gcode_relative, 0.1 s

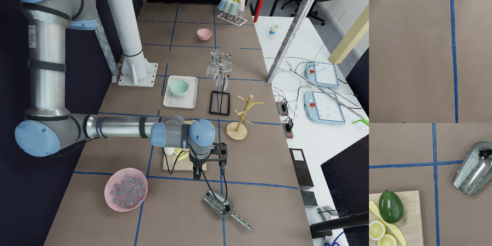R 450 -811 227, 0 6 -100, -4 -100 -6, 88. L 405 853 198, -24 1 -97, -13 -99 2, 87. Camera 413 -1123 1001, -3 57 -82, 100 6 0

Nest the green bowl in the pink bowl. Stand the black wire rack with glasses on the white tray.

T1 G91 G1 X8.6 Y24.9 Z11.4 A0.4 B0.5 C-0.7 S83.6
T2 G91 G1 X3.1 Y-28.2 Z-3.1 A-0.3 B0.7 C-5.5 S87.8
